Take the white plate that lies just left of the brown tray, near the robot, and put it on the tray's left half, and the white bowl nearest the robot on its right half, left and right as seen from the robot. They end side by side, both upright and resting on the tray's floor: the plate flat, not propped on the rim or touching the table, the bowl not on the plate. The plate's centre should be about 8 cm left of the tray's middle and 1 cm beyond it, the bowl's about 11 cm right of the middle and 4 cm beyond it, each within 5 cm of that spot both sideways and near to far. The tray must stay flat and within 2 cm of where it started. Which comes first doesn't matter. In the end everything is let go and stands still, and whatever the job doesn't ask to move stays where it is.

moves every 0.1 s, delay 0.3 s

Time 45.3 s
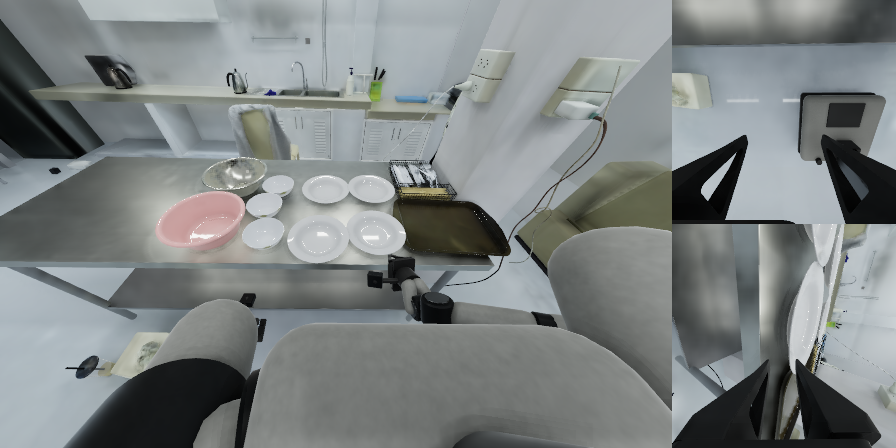C546 R548637342486549586491413548030e612570262 L427693297499599515600501500089e444604222

R493507514
R492511509497499502500
R495506506
R498501503
R498502498
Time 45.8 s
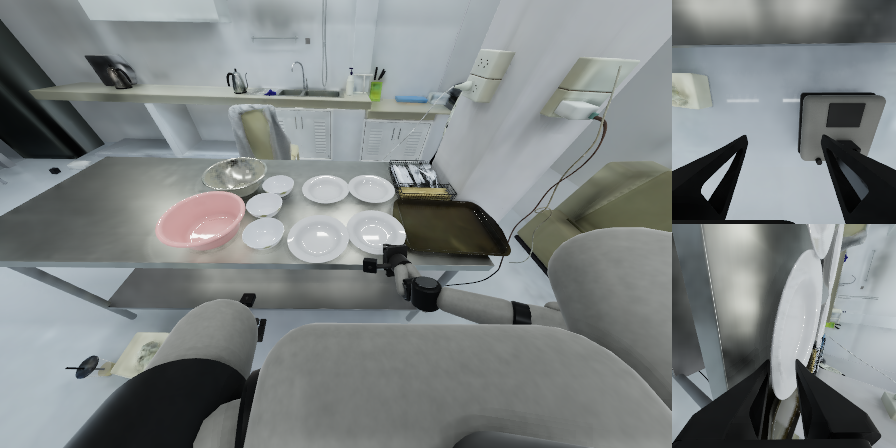C546 R547639354486549586491413548030e609576265 L427693297499599515600501500089e444604222

R498502498
R498502498
R497502498
R498501499
hold
hold
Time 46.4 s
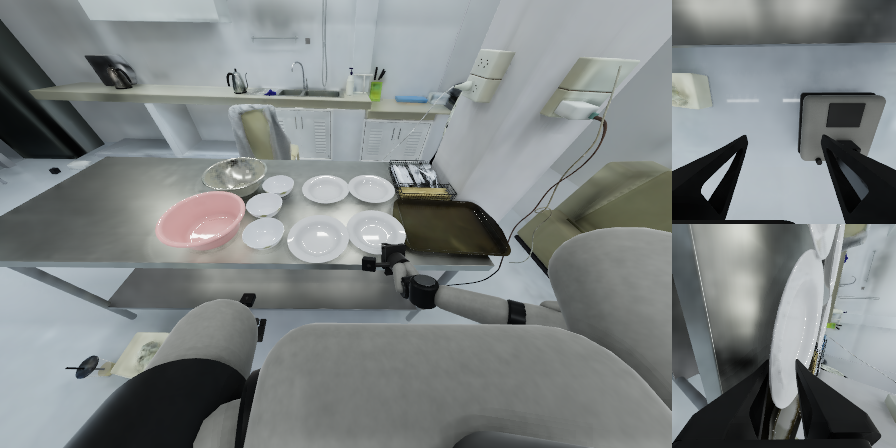C546 R546640355486549586492413548030e608577266 L427693297499599515600501500089e444604222

hold
hold
R500499500500500499469
R500499500500500499469
R500498501500500500484
R501500500500500500493
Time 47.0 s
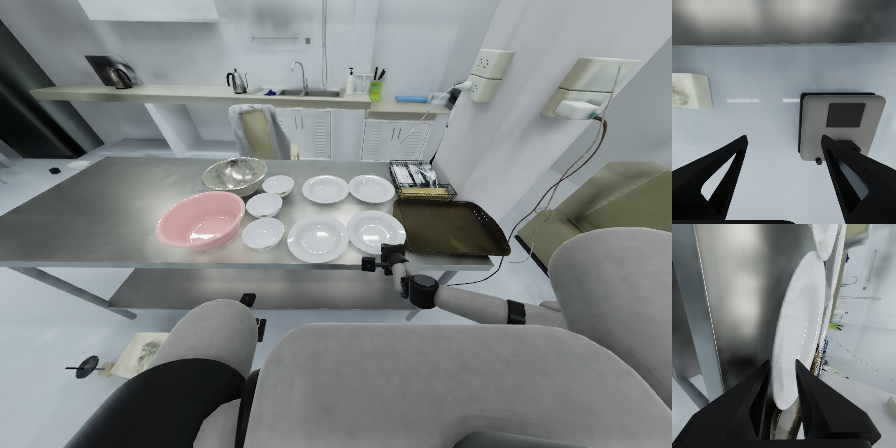C546 R546640355485550585492413549023e608577266 L427693297499599515600501500089e444604222

R501500499500500500494
R501500499500500500494
R504495500
R507490501502500500494
R509481501
R509475501503499500494
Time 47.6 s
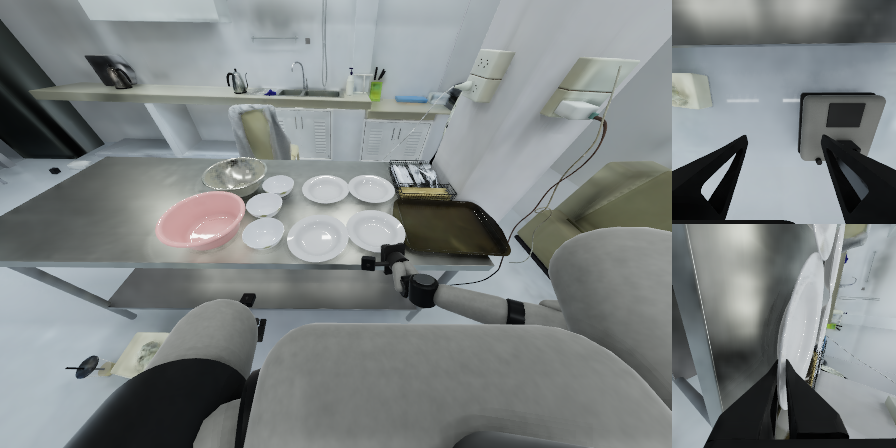C546 R546640356485549586492413548006e608576266 L427693297499599515600501500089e444604222

R511466506504499500494e513481495
R514462510504500500494e513477496
R515469509
R513478506
R508483507
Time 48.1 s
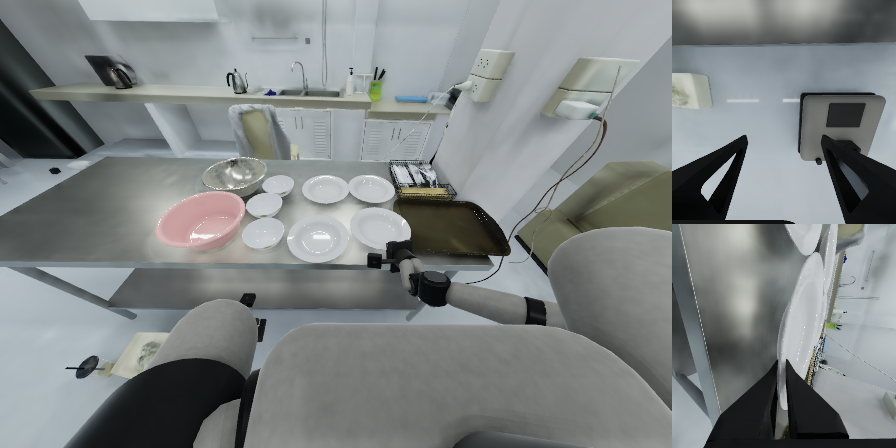C546 R550632355485549586493413548006e612571264 L427693297499599515600501500089e444604222

R502485507503499499494
R498489505503499500494
R497490504503499500494
R498490504
R498490504
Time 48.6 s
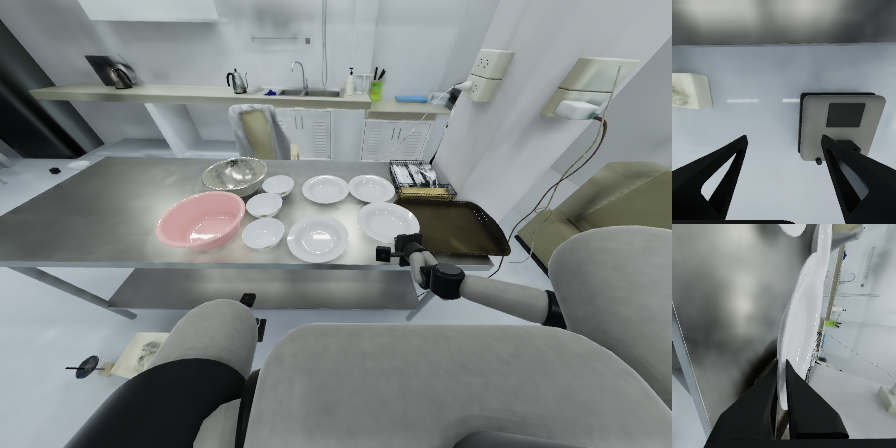C546 R555628356486550586493413549006e615565263 L427693297499599515600501500089e444604222

R498491504
R499494503
R500496502
R500496501
R500497501
R500497501
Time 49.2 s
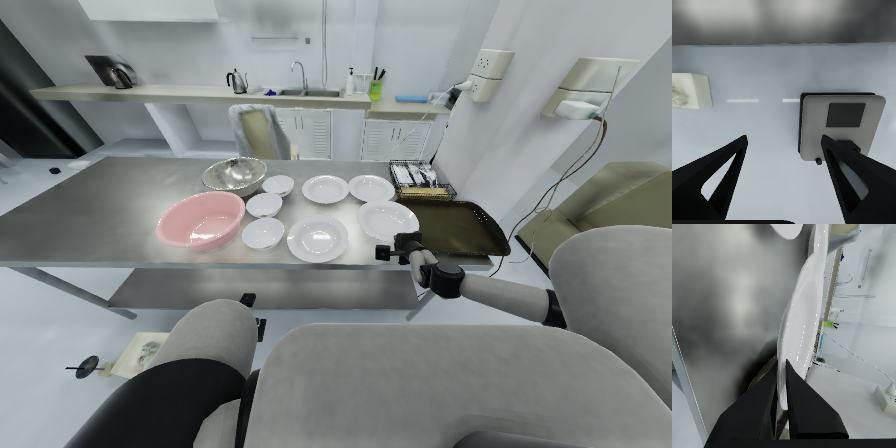C546 R554626357485548586492412548006e615565263 L427693297499599515600501500089e444604222

hold
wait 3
R510499504500502500494
R520499508500504500494
R538502513500507500494
R549507515499509500494
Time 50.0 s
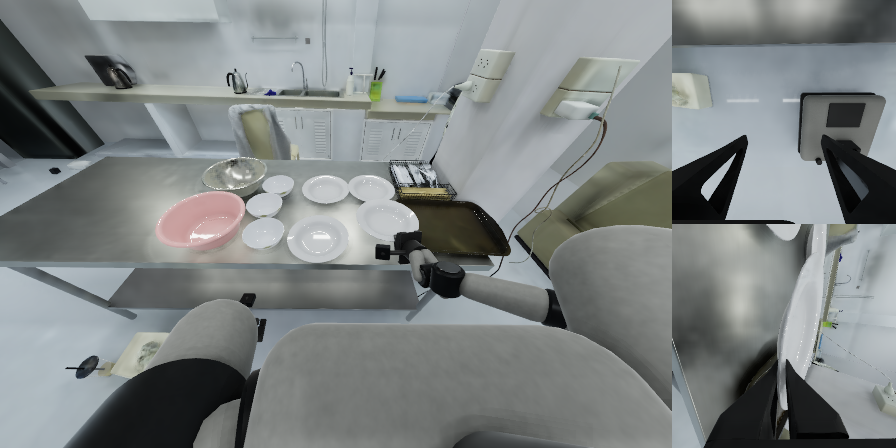C546 R554625357485547587492412547006e615565263 L427693297499599515600501500089e444604222

R558507517499511499494
R558508517499512500494
R557509517499512500494
R556511517498511500494
R537523510496507501494e497516496
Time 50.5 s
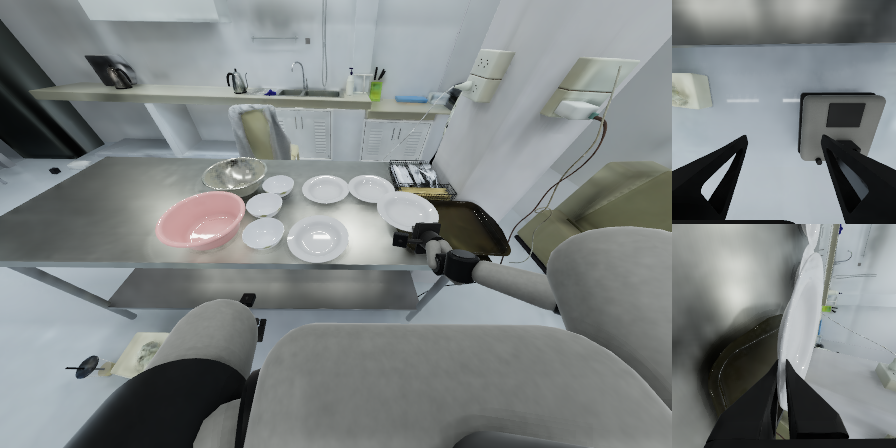C546 R572623366495545589498411545006e617562263 L427693297499599515600501500089e444604222

R522532504494505501494e494524496
R501538495493502503494
R495533492494500503494
R497524494496499501494
R499518497
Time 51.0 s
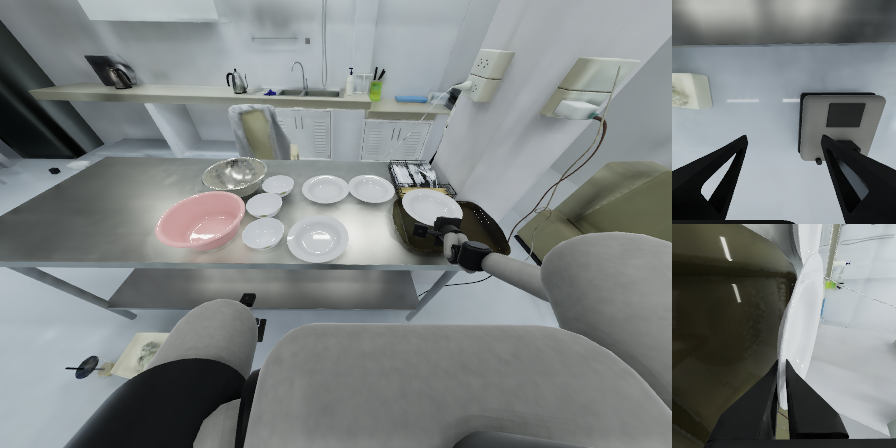C546 R597629375511546588504411545006e616566263 L427693297499599515600501500089e444604222

R498513496
R497509495497500501494
R498507495
R498507495
R498507496
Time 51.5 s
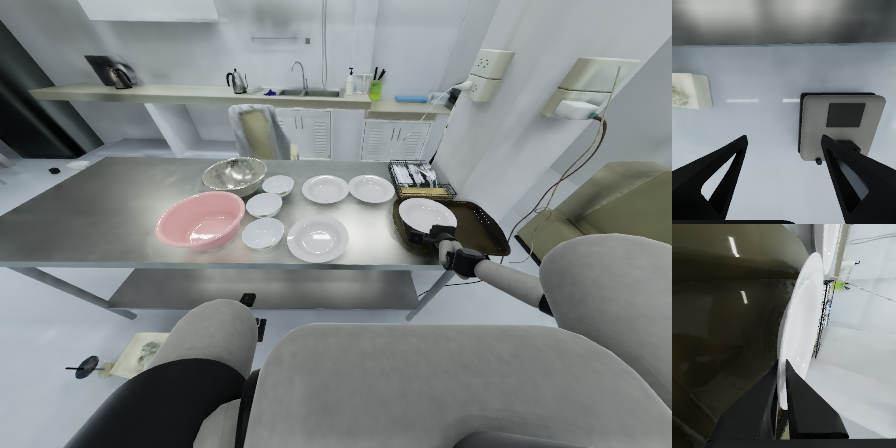C546 R596637374510548587505412548006e614570263 L427693297499599515600501500089e444604222

R498507496
R499505496
R500503497
R499502498
hold
hold
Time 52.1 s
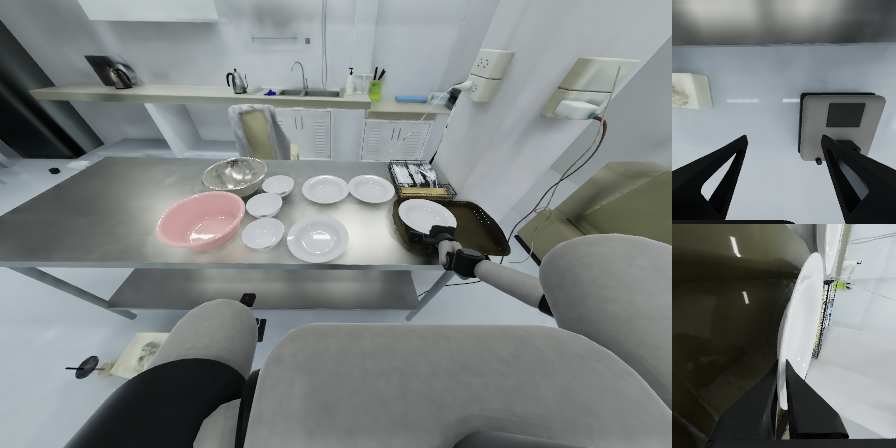C546 R596637374510549586505413549006e614571263 L427693297499599515600501500089e444604222

hold
hold
R500499500500500501520
R500499500500500500520
R500500500500500500516
hold
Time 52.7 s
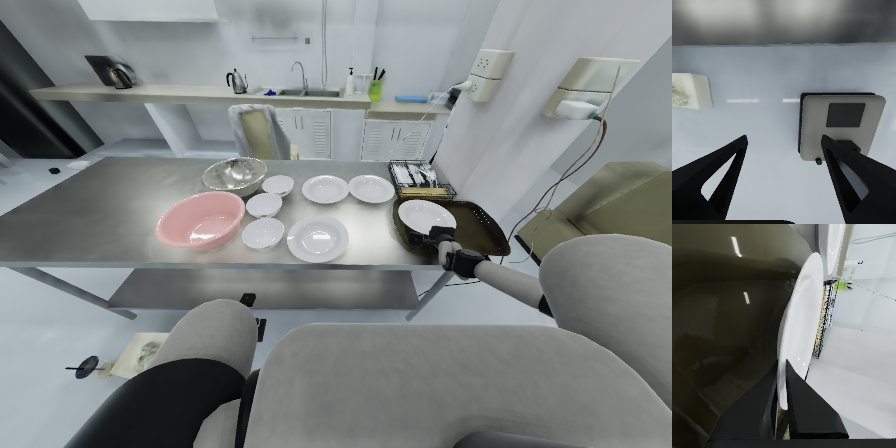C546 R596638374510550586505413550008e614571263 L427693297499599515600501500089e444604222

hold
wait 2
R499497491
R498495483
R498493475
R502495470
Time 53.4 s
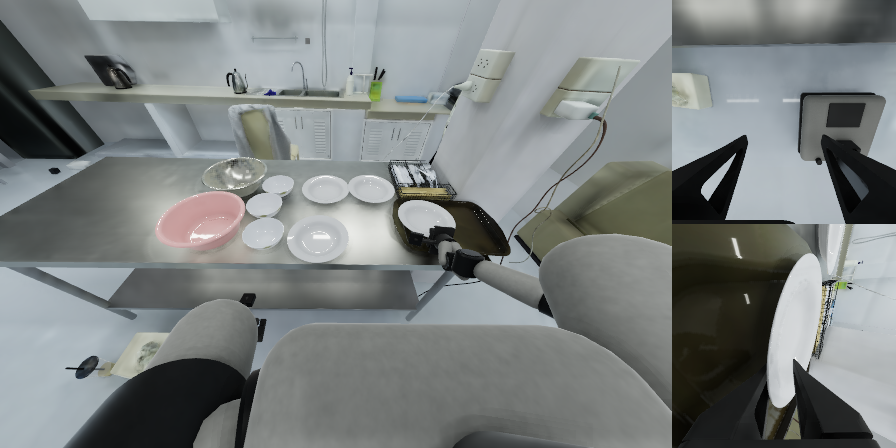C546 R595638374510550586506413550024e615570263 L427693297499599515600501500089e444604222

R498488470497498499505
R496481471494495499505e515462489
R496471480491491499510e514450494
R496470486487489499508
R499473493490491498508
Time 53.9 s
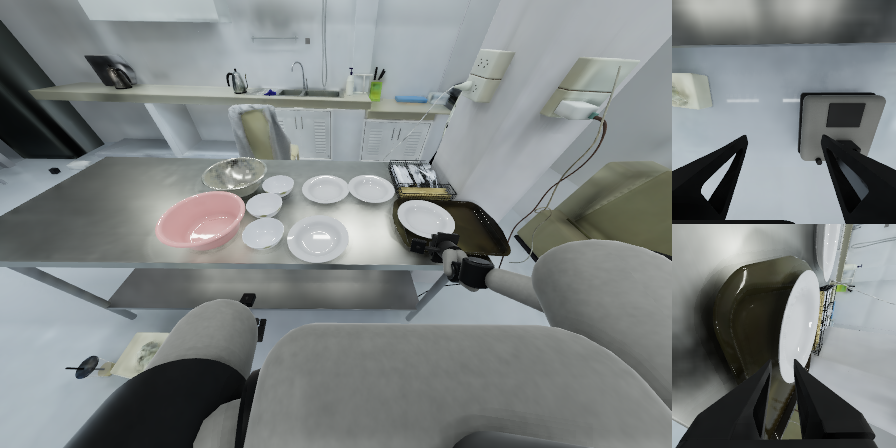C546 R592633362506552585505414551027e619561258 L427693297499599515600501500089e444604222

R499475499495494498500
R500489498497498499500
R500495499
R501497500
R502497501
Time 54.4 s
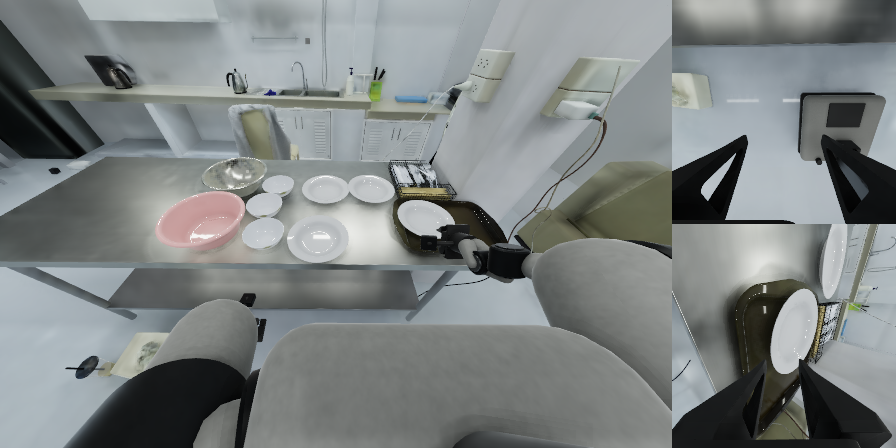C546 R590622356496564577497423563038e623542257 L427693297499599515600501500089e444604222

R502497501
R502498500
hold
hold
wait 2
R489498501499498500500
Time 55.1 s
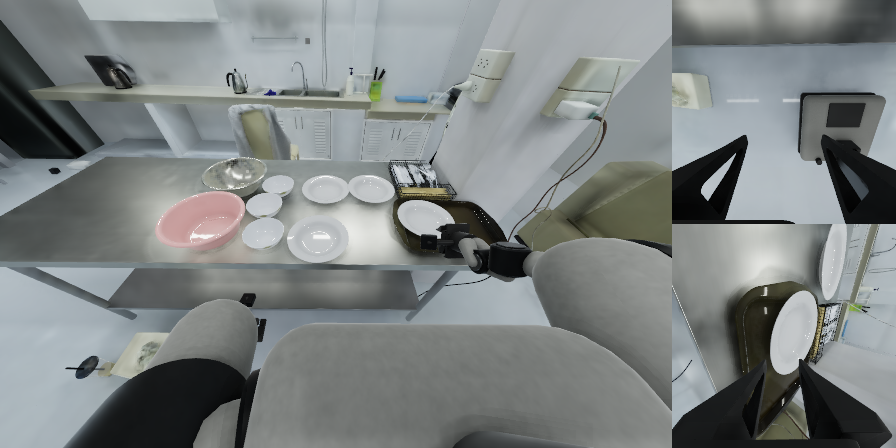C546 R589622356496564577497423564039e623542257 L427693297499599515600501500089e444604222

R477497501498496500500
R458494503497494499500
R445494504496493499500
R434493504496492499500
R432494503496491499500
R428494503496491500500e482529525
R430492505496491500500e478521532
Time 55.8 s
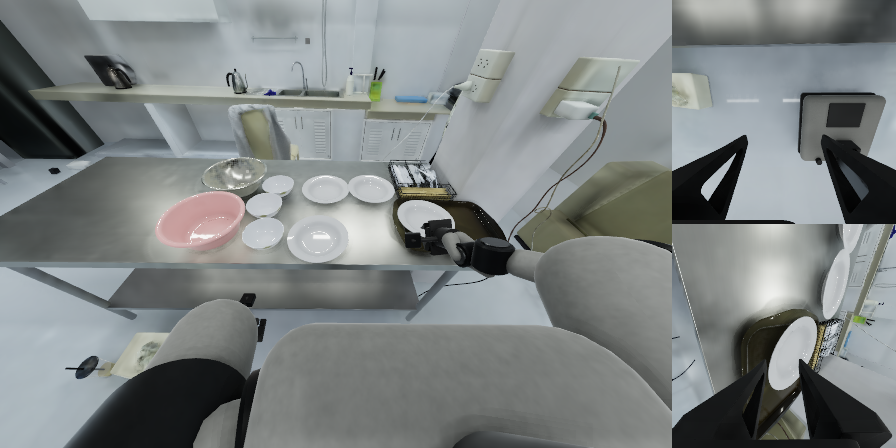C546 R573621357492569572488428568039e621549259 L427693297499599515600501500089e444604222

R432487509497491499500
R433485510499492499500
R428493501497491499505
R429496499495491499505
R430493502496491499500e460508539
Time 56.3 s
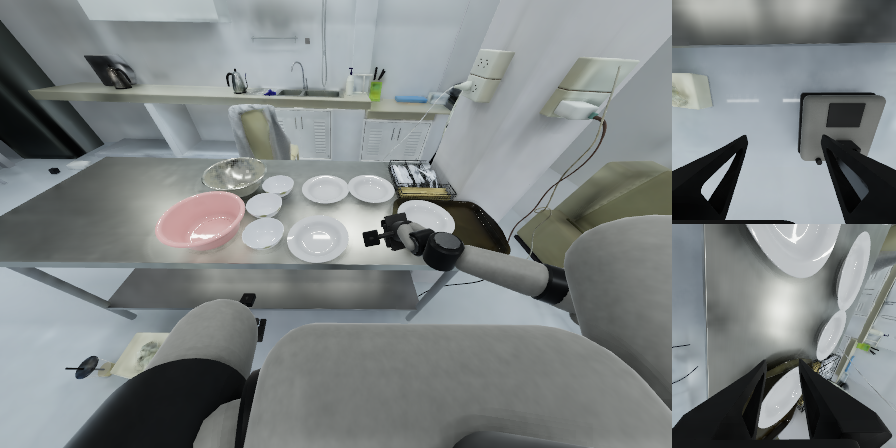C546 R540620357484576562475436572039e612563271 L427693297499599515600501500089e444604222

R430492502497491499500e457505538
R429495498496490499500
R429495496496490499500
R428496494496490499500
R427497492496490499500
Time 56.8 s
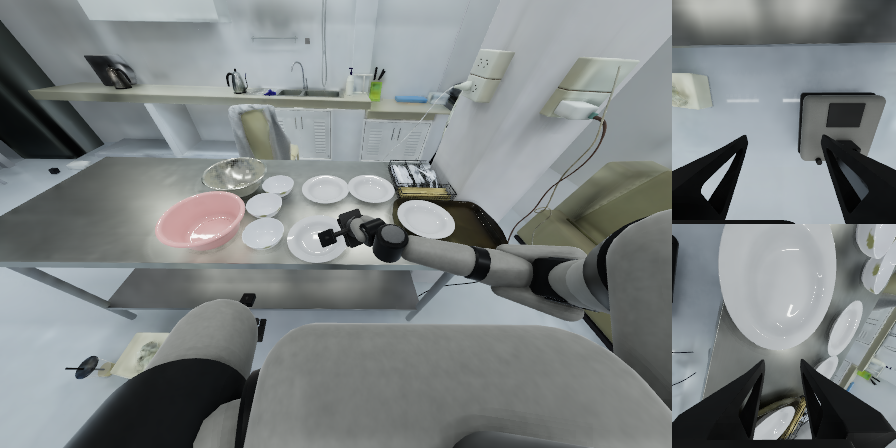C546 R507620355478583551461444574043e593570288 L427693297499599515600501500089e444604222

R427498492496490499500
R427499490496490499500
R432499489496490499500
R437498489496491499500
R453499491496494500500
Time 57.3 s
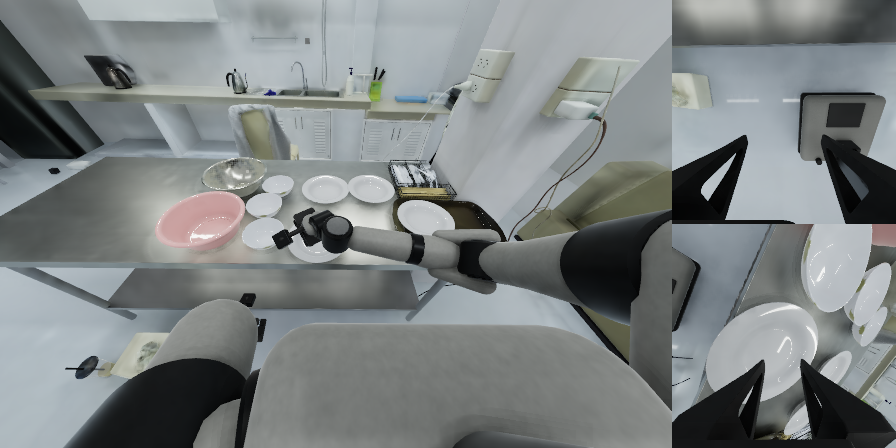C546 R474622353474588540448453571043e569573299 L427693297499599515600501500089e444604222

R466498492497495500500
R481499494498497501500
R494501497
R499501498
hold
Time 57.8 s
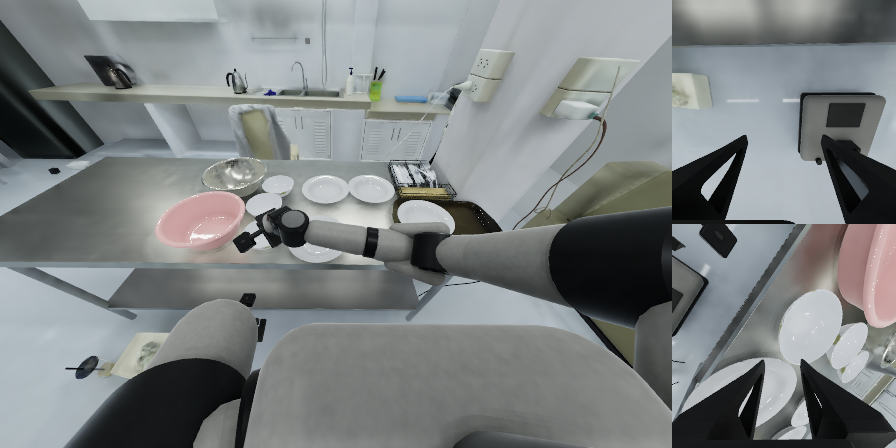C546 R451621349471590532439457567043e549573302 L427693297499599515600501500089e444604222

hold
R498508500
R496515502
R495522504
R493522505
R490517505
R490514507
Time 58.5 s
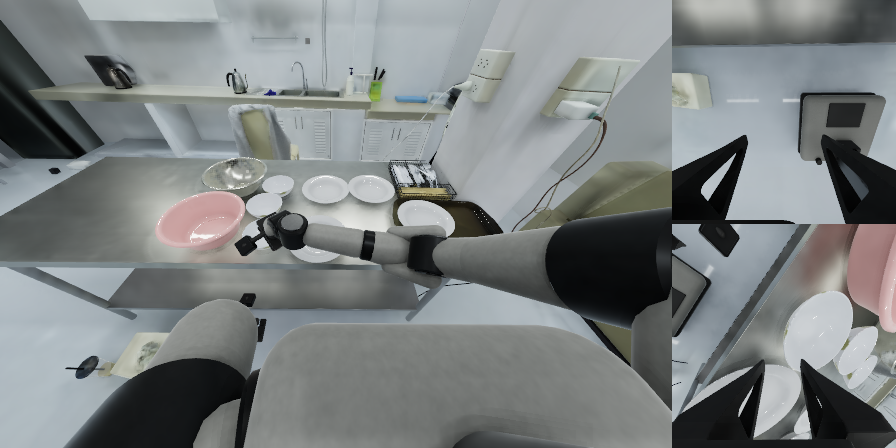C546 R451628350473591530439459568043e547574301 L427693297499599515600501500089e444604222

R490511506
R491509505
R493503503
R496498502
R496496502
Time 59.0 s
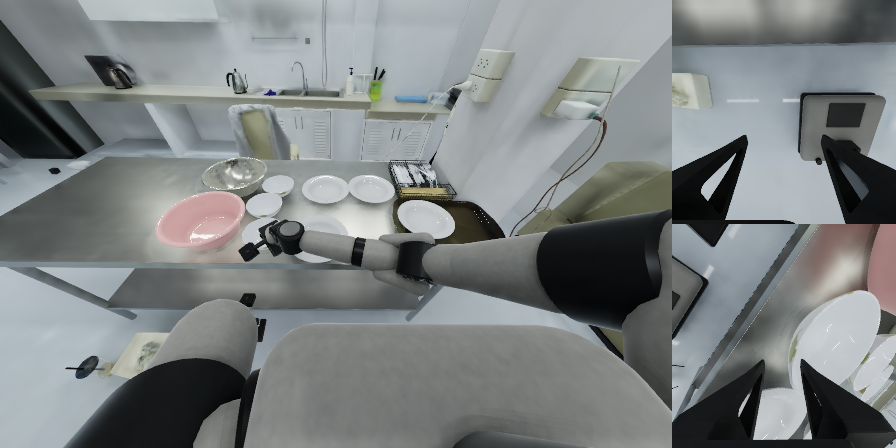C546 R448638352473591530439459568043e542576299 L427693297499599515600501500089e444604222

R497496502
R497496502
R497496501
R498497501
R498498500
R499498500
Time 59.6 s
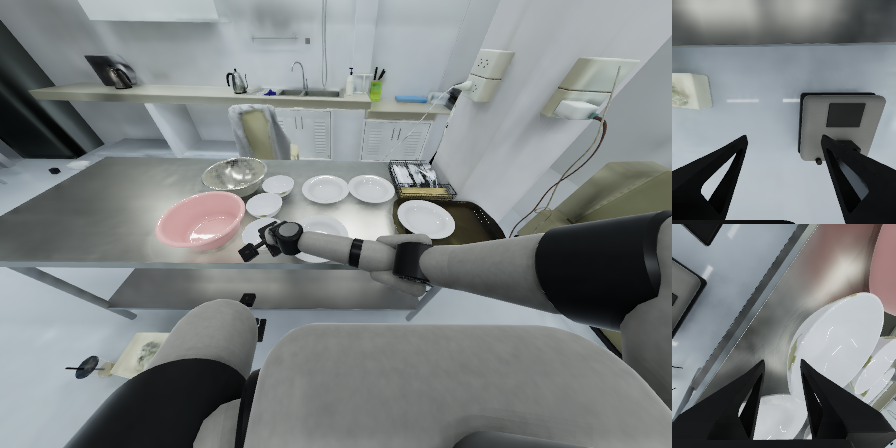C546 R448639353472591530439459568043e540577299 L427693297499599515600501500089e444604222

R499498500
hold
hold
R500499500501500500460
R500499500501500500460
R501500499500500499471
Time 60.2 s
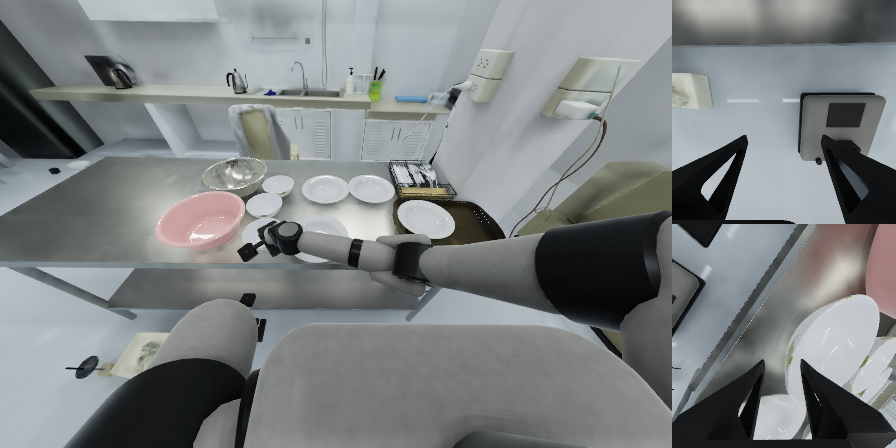C546 R447638353472591531439458567043e540577298 L427693297499599515600501500089e444604222

R501500500500500499491
R500499500500500500495
R500499500500500500495
R501499500500500499495
R503491500
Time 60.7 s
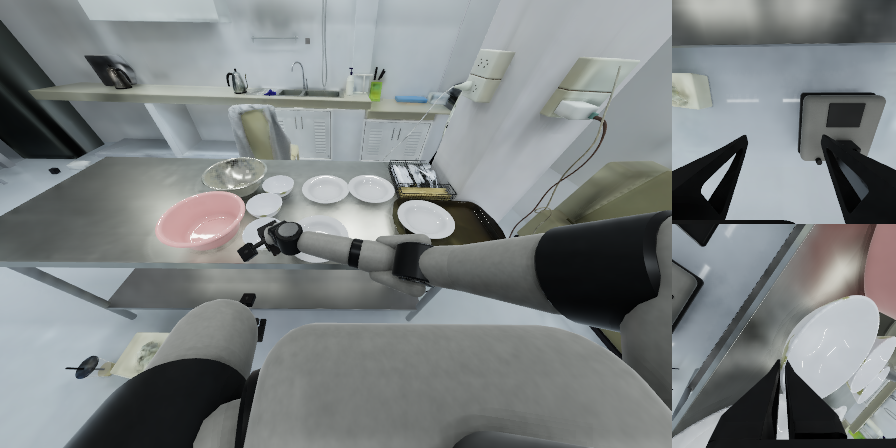C546 R447638353471590532439457567005e541577299 L427693297499599515600501500089e444604222

R506484501
R512472504
R517466506
R521466506
R523468507
R520475508
R515480508
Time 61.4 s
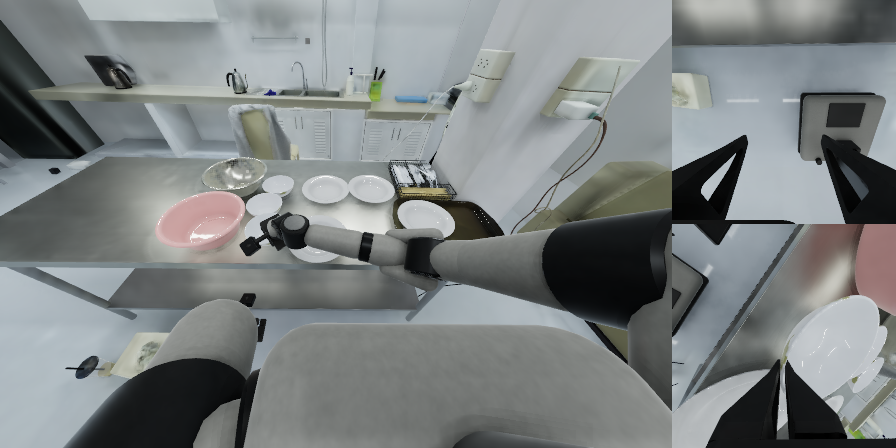C546 R452629352472591531438459567005e547575301 L427693297499599515600501500089e444604222

R508489505
R501491503
R499493502
R499493502
R499493502
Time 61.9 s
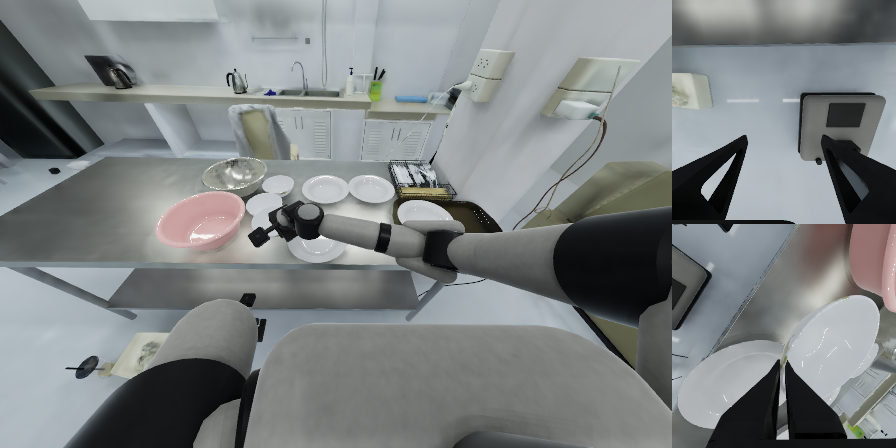C546 R459622354473591531438459567005e555572303 L427693297499599515600501500089e444604222

R500495503
R500496502
R500498500
hold
hold
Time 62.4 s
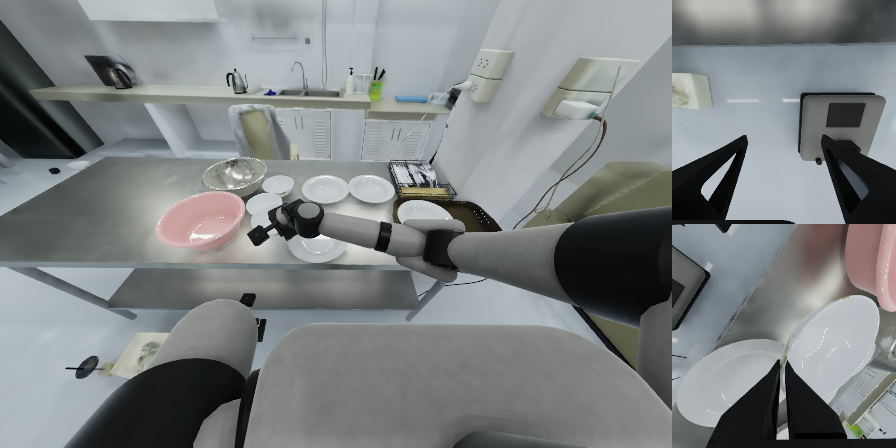C546 R459621355473591531439458567005e555571303 L427693297499599515600501500089e444604222

hold
R511499502500503500495
R522499504500505500495
R539499507500508500495
R554502510499511499495
R563502512499513499495
R566502513500513499495
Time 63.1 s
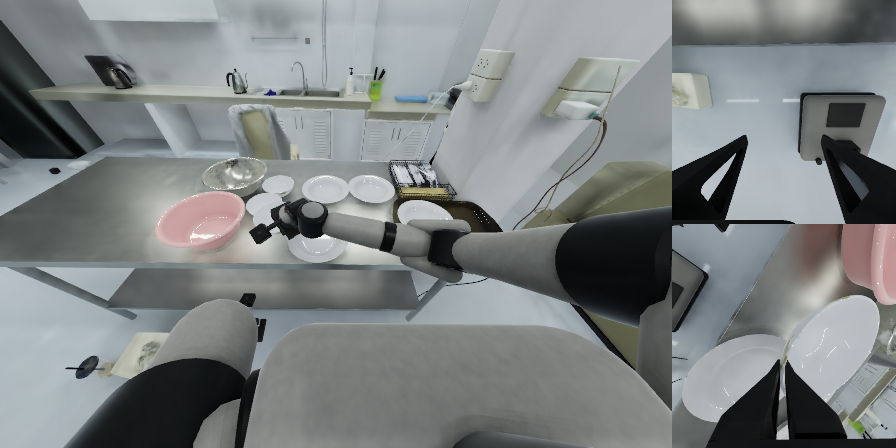C546 R463619355472590533442457569005e559571302 L427693297499599515600501500089e444604222

R567502512500513499495
R568503511500514500495
R567504511500514500495
R567504510500514500495
R567503510500514499495
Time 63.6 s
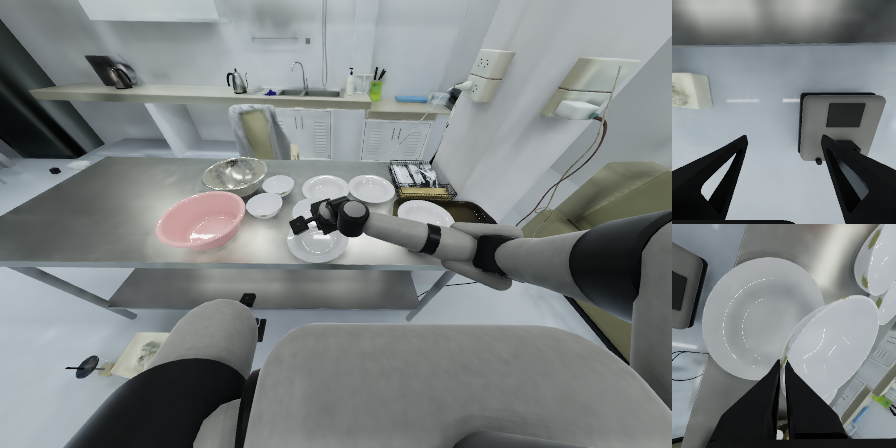C546 R493619361480591537458458580005e579570298 L427693297499599515600501500089e444604222

R567503510500514499495
R566503510500513500495
R567503510501513500495
R567504509500513499495e526487481
R566505508500513499495e522487483
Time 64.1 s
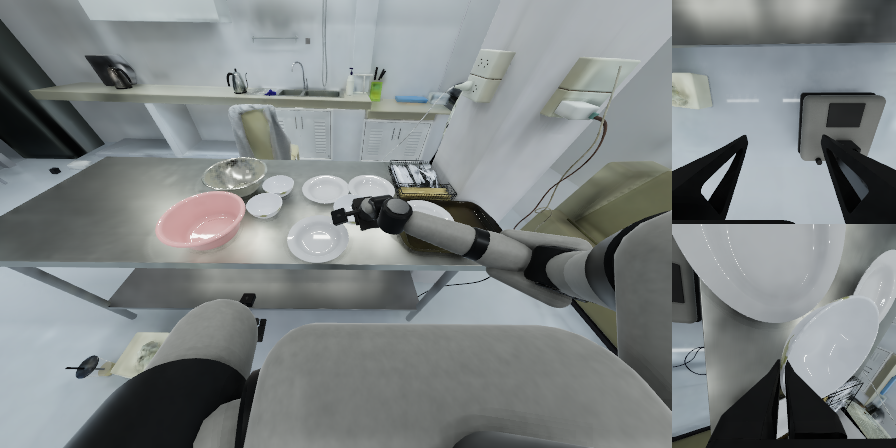C546 R526619366490591540478459588005e596567289 L427693297499599515600501500089e444604222

R566502509500514499495
R568501511501514499495
R566503509500513499495
R567505508500513499495
R568506507499513499495
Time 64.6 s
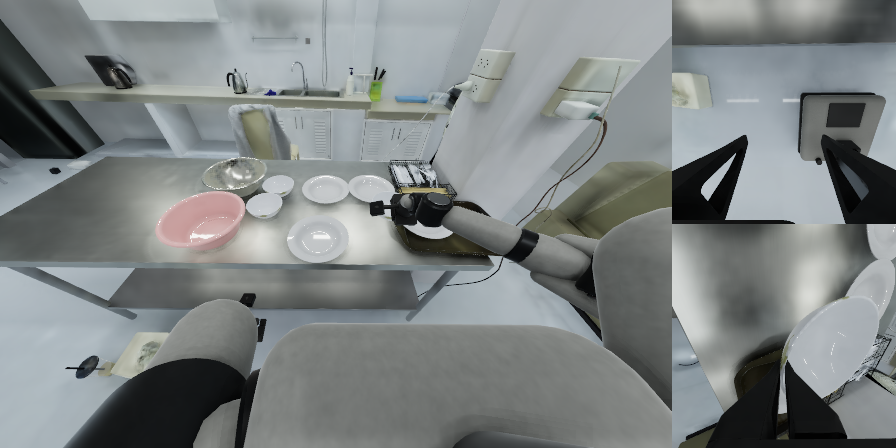C546 R558619372499591542500458591005e607562281 L427693297499599515600501500089e444604222

R567504508500513499495
R567503509500513499495
R567502509500513499495
R566503509500513499495
R566502509500513499495
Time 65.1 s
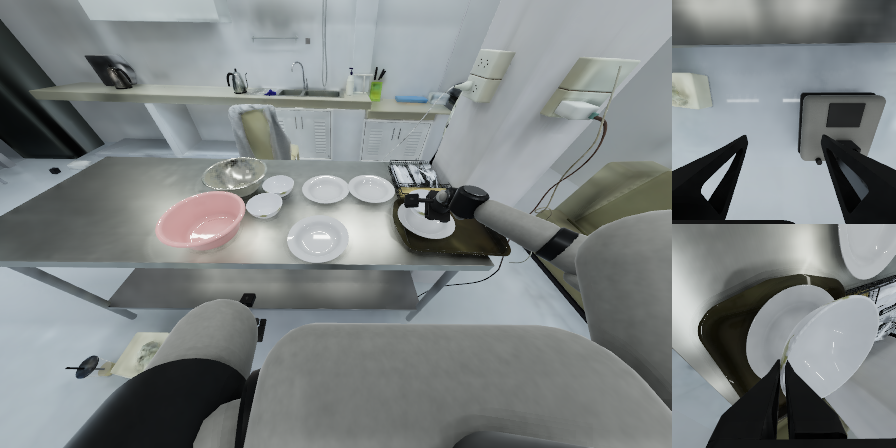C546 R590620377508591540521459589005e613560275 L427693297499599515600501500089e444604222

R565502509501513500495
R563501510501513500495
R554506510501511500495
R546511511501510500495
R526522507501506500495
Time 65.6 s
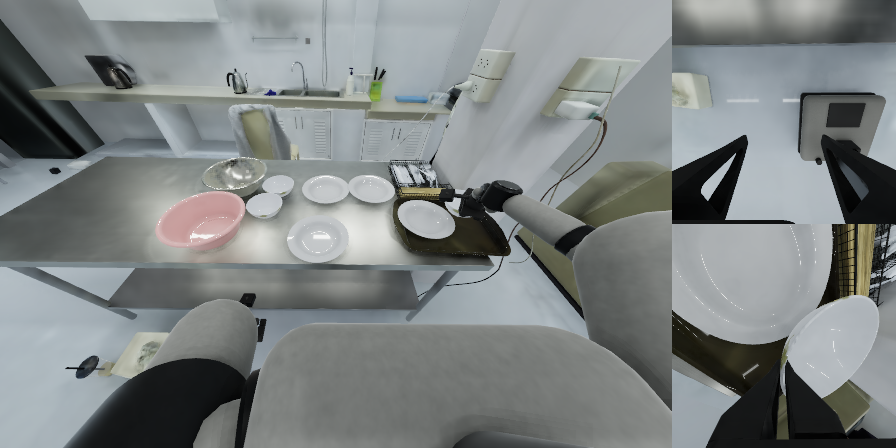C546 R624621381519591536541459581005e613560276 L427693297499599515600501500089e444604222

R508530505
R496528504
R498523501
R502516499
R504511500
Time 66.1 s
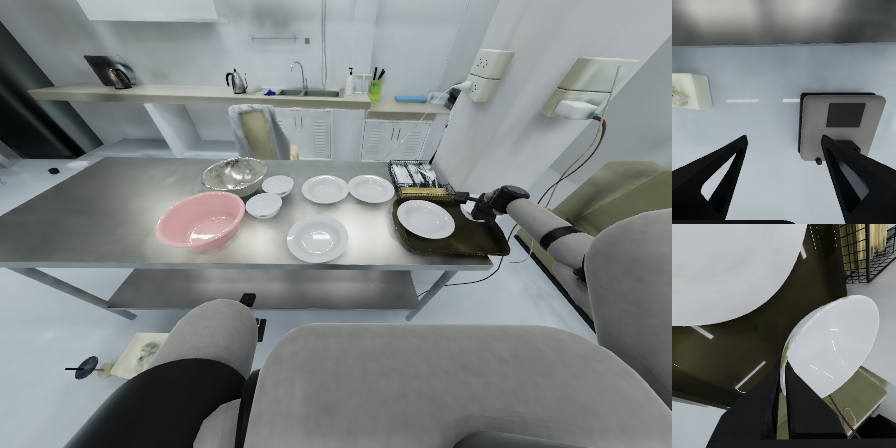C546 R639630384523591535551458575005e607564282 L427693297499599515600501500089e444604222

R504506500
R503502500
hold
hold
R502499500
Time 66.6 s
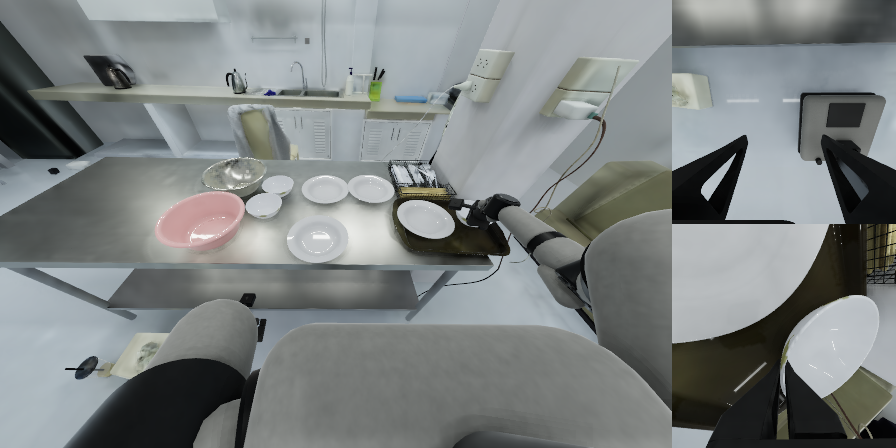C546 R639637384523591534551459575005e605567284 L427693297499599515600501500089e444604222

R502500499
hold
hold
hold
hold
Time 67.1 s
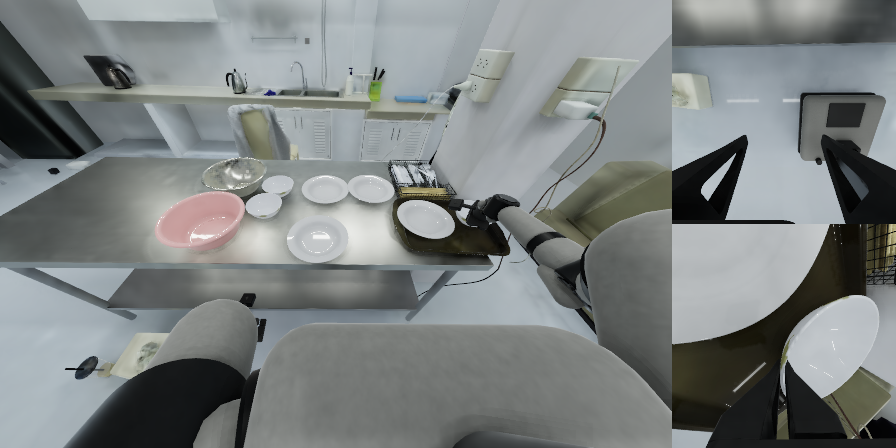C546 R639637384523591535551458575005e604567284 L427693297499599515600501500089e444604222

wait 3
R500499501500500500537
R500499500500500500537
R500499499499500500529
R499502498499500500509
R499501498
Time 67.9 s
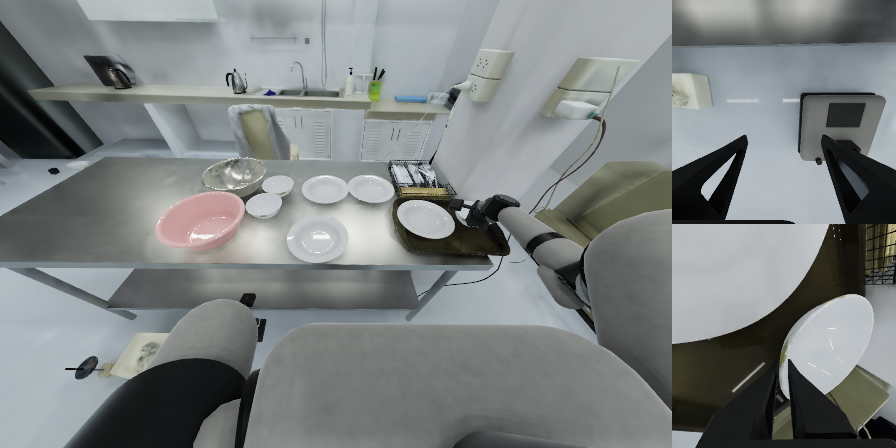C546 R640637385523590536550457575022e605567284 L427693297499599515600501500089e444604222

R499501499
R499501499
R498490497
R498479495
R496467491
R498462485
R492463478
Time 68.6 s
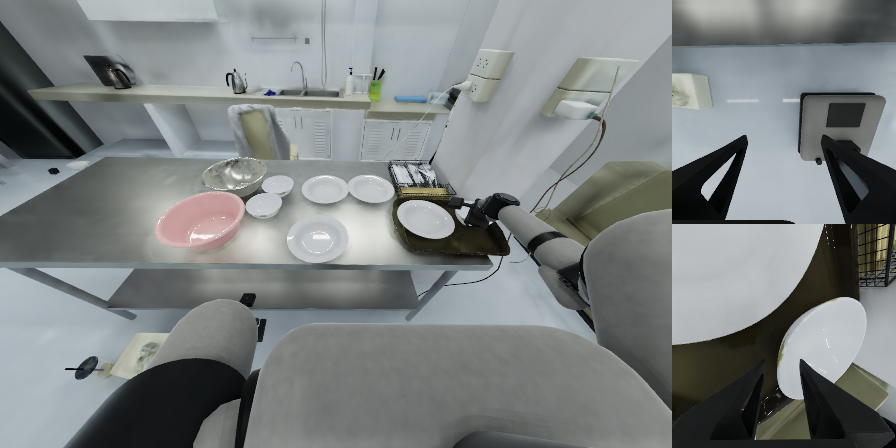C546 R638634385523590537550457575040e606566283 L427693297499599515600501500089e444604222

R489465473
R491477475
R496485480
R500495487
R499501494
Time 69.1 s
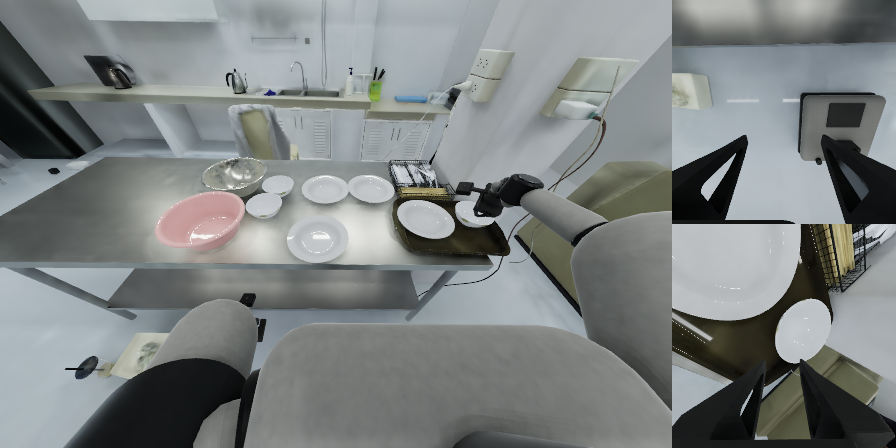C546 R633613379523590538550456575040e615557274 L427693297499599515600501500089e444604222

R501502497
R500502497
R500502497
R501503497
R501501498
hold
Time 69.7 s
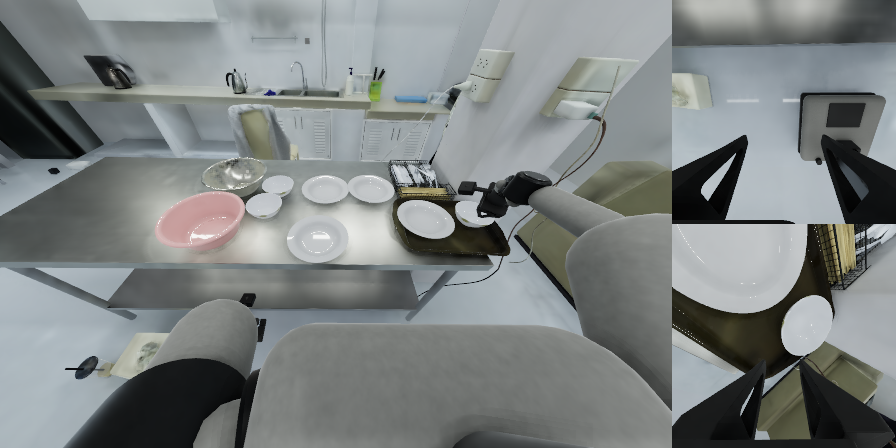C546 R632611375523590536549457575040e618553270 L427693297499599515600501500089e444604222

hold
hold
hold
hold
hold
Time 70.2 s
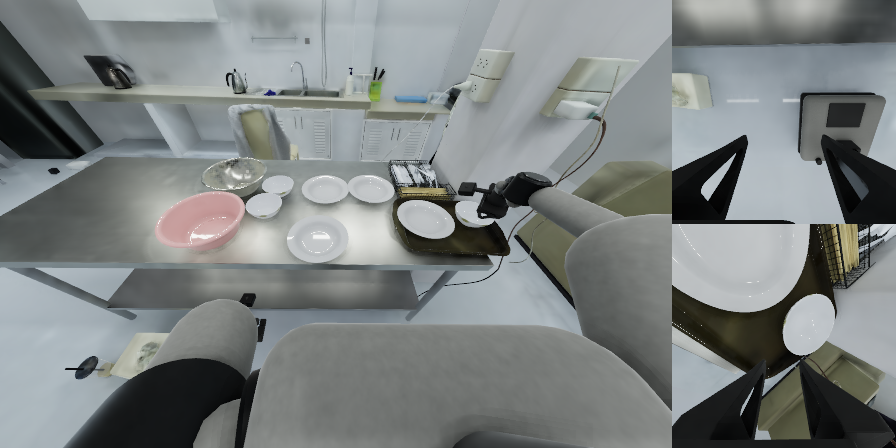C546 R632612374523591536550457576040e618553270 L427693297499599515600501500089e444604222

hold
hold
hold
hold
hold
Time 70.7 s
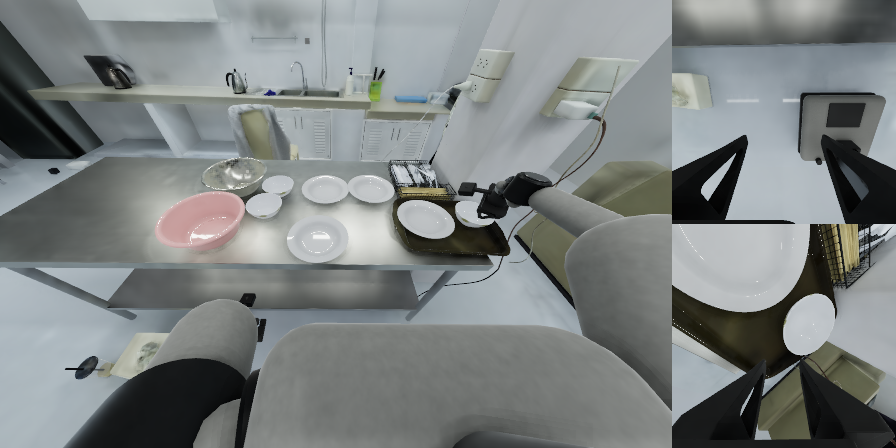C546 R632612374523591536550458576040e618553270 L427693297499599515600501500089e444604222

hold
hold
hold
hold
hold
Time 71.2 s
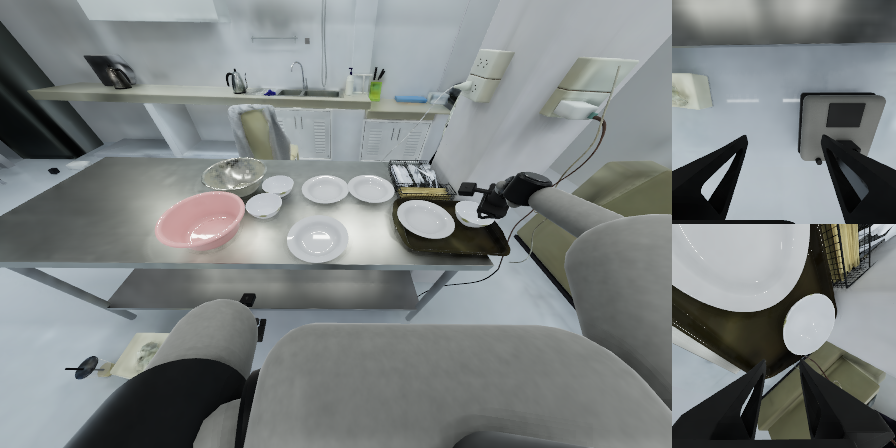C546 R632612374523591536550458576040e618553270 L427693297499599515600501500089e444604222

done
